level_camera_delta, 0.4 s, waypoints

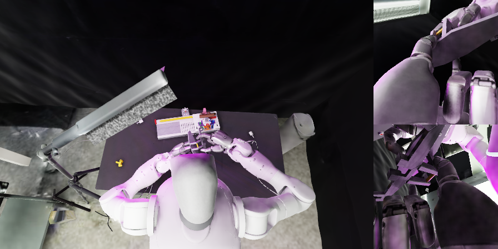R 71 1055 350, -85 52 -4, 31 44 -84, 56, tips -51 -63 200, -49 -132 201, -26 -79 97, -5 -80 91, 14 -85 82. L 27 1086 344, 72 -69 -9, 62 58 53, 49, tips -47 74 195, -47 136 196, -22 83 95, -3 85 90, 15 90 78. Camera 1301, -1 91 40, 100 1 0

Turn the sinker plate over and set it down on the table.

R499501500500500500444t503492499i503509499r500500500 L500500500500500500451i500499500m500500500
